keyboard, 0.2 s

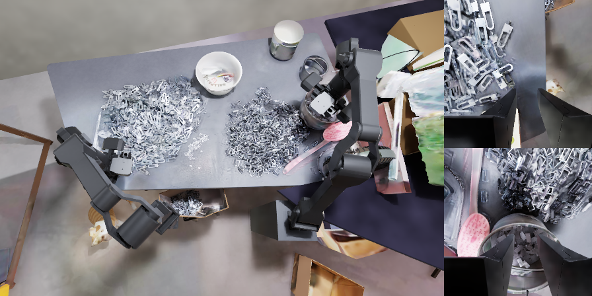R 340 689 367, 0 100 2, -68 -2 73, 23. L -348 756 154, 0 100 -2, -8 -2 -100, 21. Camera 860, 1 95 30, 100 -1 0

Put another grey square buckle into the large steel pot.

esc
